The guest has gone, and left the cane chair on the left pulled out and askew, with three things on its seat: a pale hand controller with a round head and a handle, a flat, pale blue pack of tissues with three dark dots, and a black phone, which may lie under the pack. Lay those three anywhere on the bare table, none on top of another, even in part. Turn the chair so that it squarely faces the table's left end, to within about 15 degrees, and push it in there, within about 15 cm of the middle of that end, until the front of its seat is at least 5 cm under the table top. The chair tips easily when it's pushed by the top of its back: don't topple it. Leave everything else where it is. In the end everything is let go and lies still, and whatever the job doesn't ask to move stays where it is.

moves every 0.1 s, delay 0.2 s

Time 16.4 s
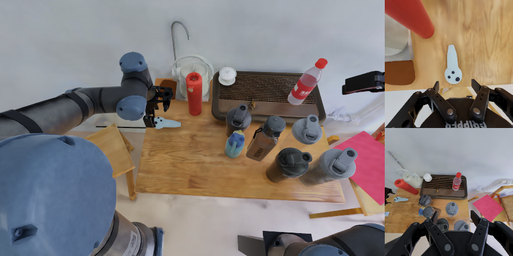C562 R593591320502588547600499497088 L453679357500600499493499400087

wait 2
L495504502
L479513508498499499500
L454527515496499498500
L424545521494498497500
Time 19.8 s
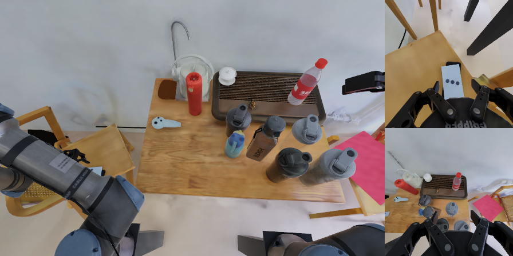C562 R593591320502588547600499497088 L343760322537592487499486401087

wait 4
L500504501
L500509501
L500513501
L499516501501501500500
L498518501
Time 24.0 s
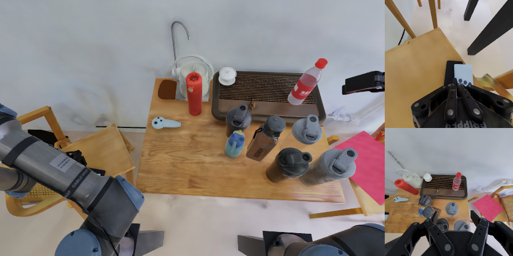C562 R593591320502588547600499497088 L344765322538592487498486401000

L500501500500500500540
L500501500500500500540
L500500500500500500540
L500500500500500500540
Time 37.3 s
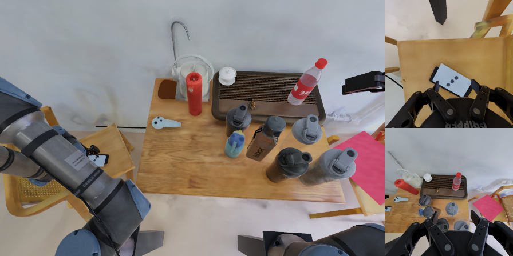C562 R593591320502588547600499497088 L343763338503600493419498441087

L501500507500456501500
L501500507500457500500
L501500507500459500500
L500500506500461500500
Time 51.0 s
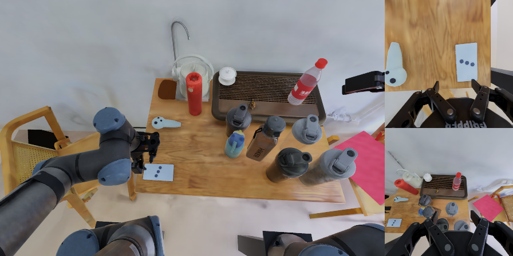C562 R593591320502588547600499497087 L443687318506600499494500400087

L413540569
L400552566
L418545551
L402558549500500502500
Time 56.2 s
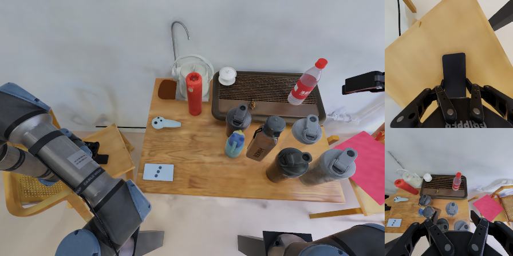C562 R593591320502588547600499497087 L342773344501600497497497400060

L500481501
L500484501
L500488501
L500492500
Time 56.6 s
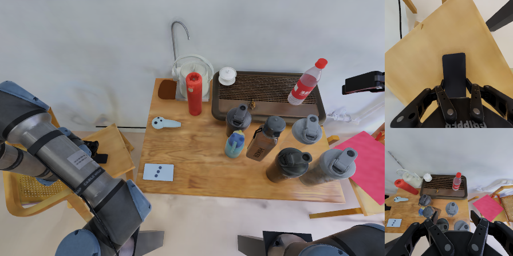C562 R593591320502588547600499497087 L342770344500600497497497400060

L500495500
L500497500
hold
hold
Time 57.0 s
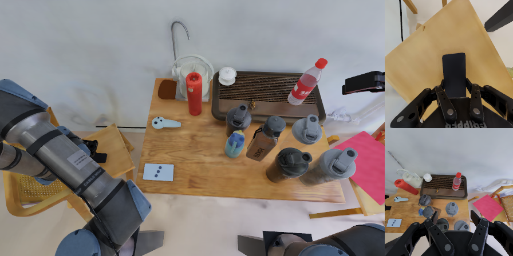C562 R593591320502588547600499497087 L342768344500600497497497400060

hold
hold
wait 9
L502496503
L508484509
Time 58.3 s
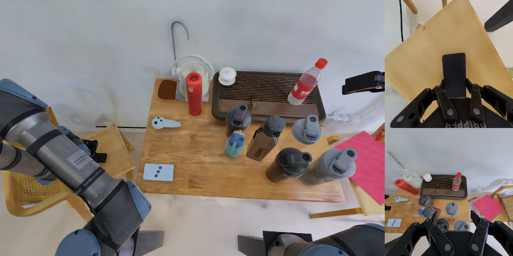C562 R593591320502588547600499497087 L342768344500600497497497400060

L518466518
L532443528
L548420536
L566400541501501500490
L557417532
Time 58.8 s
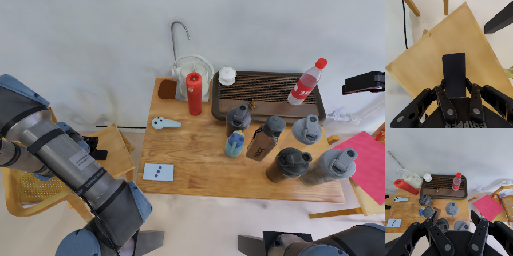C562 R593591320502588547600499497087 L347759349500600497497497400060

L572406529
L587396523
L573416517
L589404510
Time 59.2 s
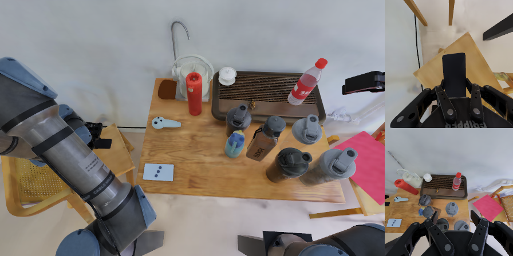C562 R593591320502588547600499497087 L362736357500600498496498400060

L603397499501501500490
L585417496
L599410485
L607409472
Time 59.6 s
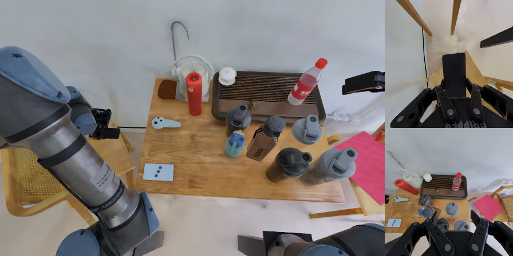C562 R593591320502588547600499497087 L384713360499600498495498400060

L586429474
L593427462
L594430451501501500490
L574446458
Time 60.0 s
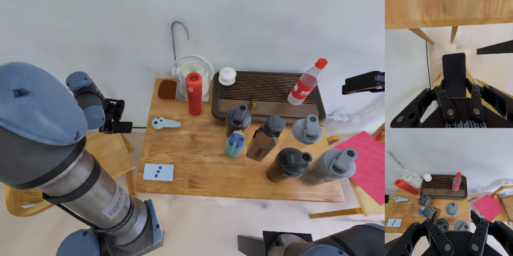C562 R593591320502588547600499497087 L407693355499600499495499400060

L575448450
L570453446
L567457444
L558464447
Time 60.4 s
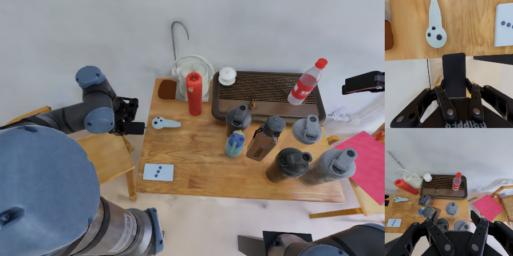C562 R593591320502588547600499497087 L426679344499600500494500400060

L544473457
L528483470
L516491482
L508496490
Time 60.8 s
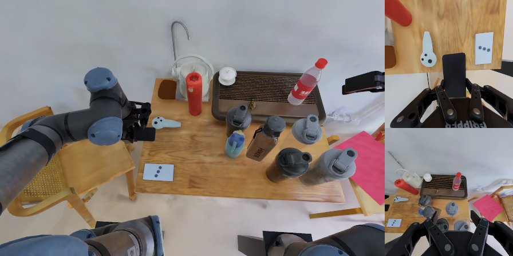C562 R593591320502588547600499497087 L439671333499600500494500400060

L504498494
L502499496
L501500497
L501500498
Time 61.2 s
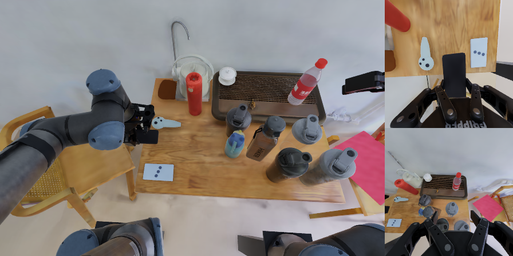C562 R593591320502588547600499497087 L441669331499600500494500400060

hold
hold
hold
hold
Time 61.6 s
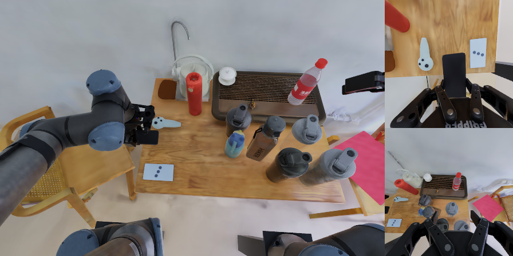C562 R593591320502588547600499497087 L441669330499600500494500400060

L504504500
L508507500
L512511500
L514513500
L516514500
L516515500
L516515500
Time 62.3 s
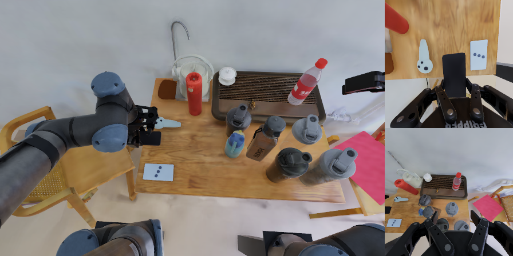C562 R593591320502588547600499497087 L444672330499600500494500400060

L516515500
L517515499
L517515499
L517515499
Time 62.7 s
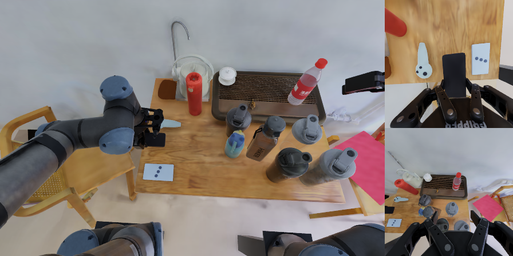C562 R593591320502588547600499497087 L448676330499600500494500400060

L517515499
L517515499
L517515500
L517515500
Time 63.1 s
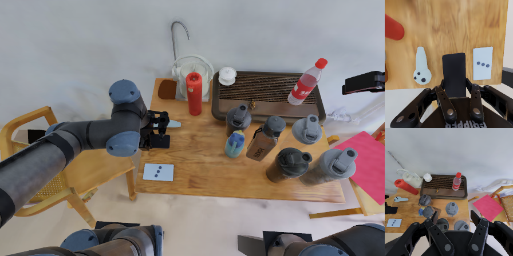C562 R593591320502588547600499497087 L452679329499600500494500400060

L517515500
L517515499
L517515499
L517515499
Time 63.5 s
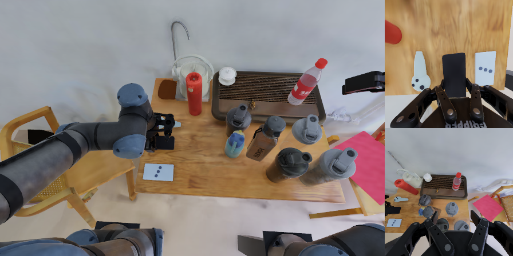C562 R593591320502588547600499497087 L456683329499600500494500400060

L517515499
L516515500
L516515500
L512516500
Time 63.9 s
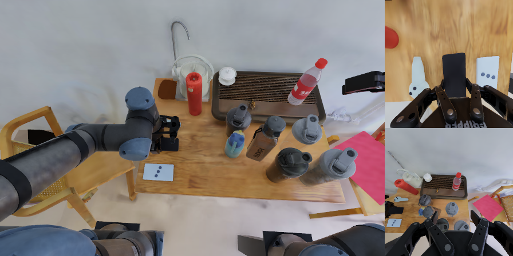C562 R593591320502588547600499497087 L460686329499600500494500400060

L509516500
L505514500
L503513500
L501509500500500499516
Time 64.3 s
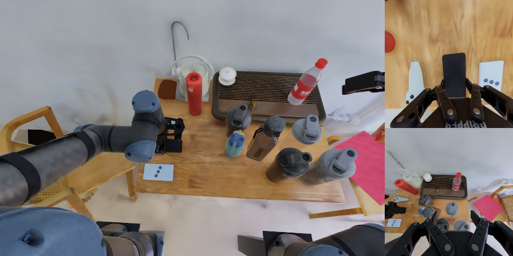C562 R593591320502588547600499497087 L463690329499600500494500400060

L500506500500500499516
L500503500500500499516
L500502501500500500516
L500501501500500500514
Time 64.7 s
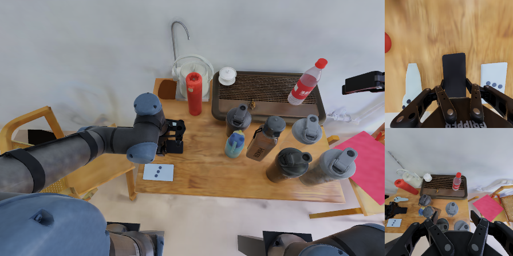C562 R593591320502588547600499497087 L464692329500600500494500400061

hold
hold
hold
hold
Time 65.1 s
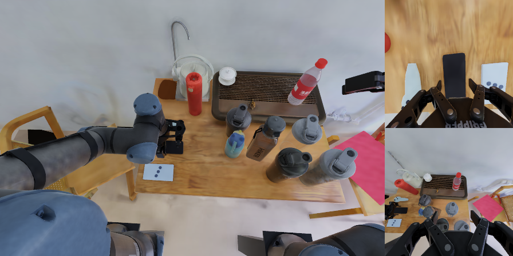C562 R593591320502588547600499497087 L464692329500600500494500400075

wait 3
L500496500500500500512
L500492499500500500512
L497487499500500500512
L494484500500500500512
L492482500
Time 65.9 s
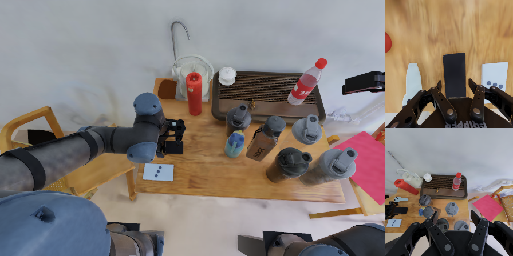C562 R593591320502588547600499497087 L464691329500600500494500400085

L490481501
L489481501
L488481501
L488481500
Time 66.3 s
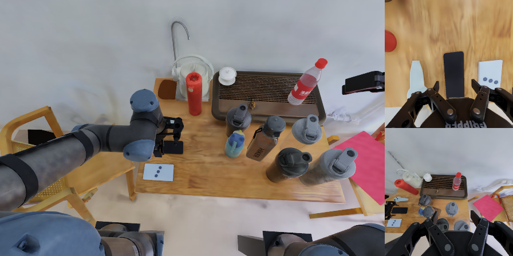C562 R593591320502588547600499497087 L462687329500600500494500400087

L488481500
L491485500
L493490500
L496494500
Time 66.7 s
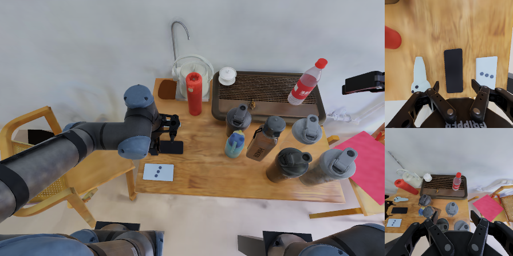C562 R593591320502588547600499497087 L459682329500600500494500400087

L498497500
L499498500
hold
hold
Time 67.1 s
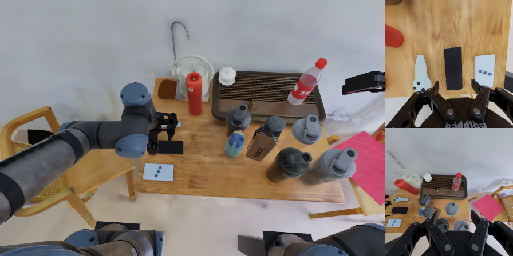C562 R593591320502588547600499497087 L458681329500600500494500400087

hold
L498500504
L492498514
L482495531501498500500
L469492551500496501500
L453490571501493501500
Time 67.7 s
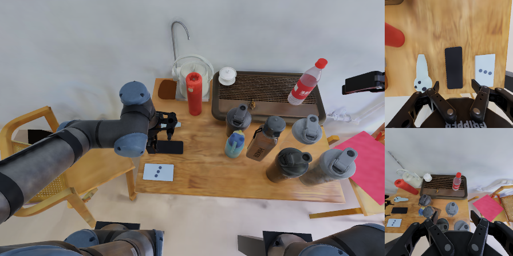C562 R593591320502588547600499497087 L457680331500600500494500400087

L435488590500491501500
L415489604500490501500
L428492584500492501500
L411494589500491502500
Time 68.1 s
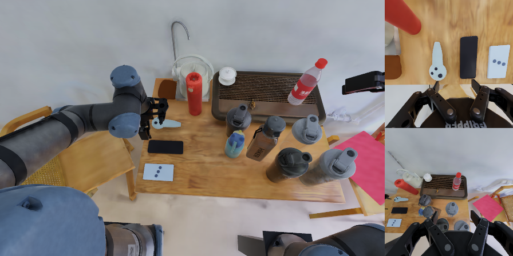C562 R593591320502588547600499497087 L445677350499600500500500400087

L391497593500490502500
L409499574500492502500
L386502580500490502500
L413503557500492501500
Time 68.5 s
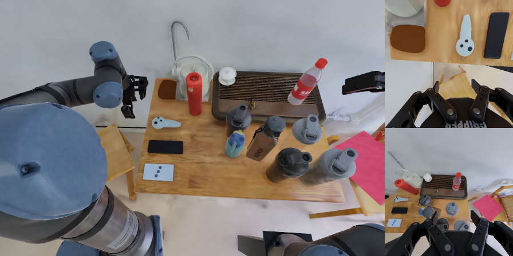C562 R593591320502588547600499497087 L423675372498600500508501400087

L386507562500490501500
L357511564500489501500
L379511550500491501500
L353516547499489502500
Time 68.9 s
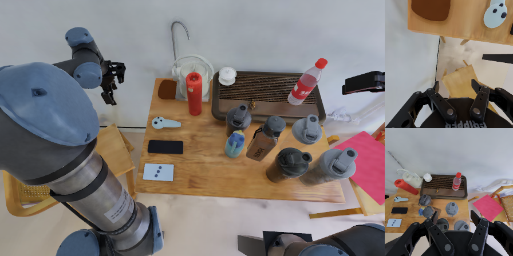C562 R593591320502588547600499497087 L397676388497600500515501401087

L390514531499492501500
L364519527499490502500
L397516518499493501500
L369522513499491501500
